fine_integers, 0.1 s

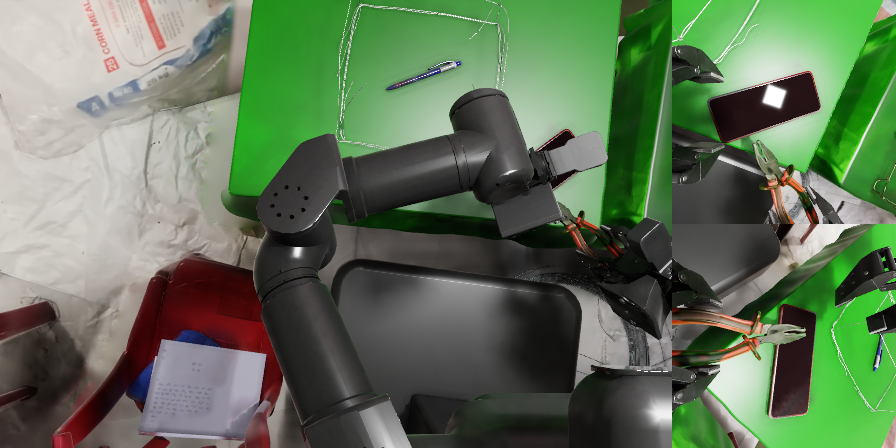R 255 -192 72, 42 41 -81, 69 -73 -2, 53. L 355 -49 117, 8 -35 -93, -95 -31 4, 60. Camera 228 262 1165, 6 0 -100, 0 -100 0
25492,-19214,7189,-25845,-10187,-8254,5348,35517,-4884,11738,23317,-16786,3967,6009

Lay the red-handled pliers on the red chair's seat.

25965,-16741,8135,-24757,-11392,-8015,1302,34296,-2733,13615,21999,-18175,3586,5988
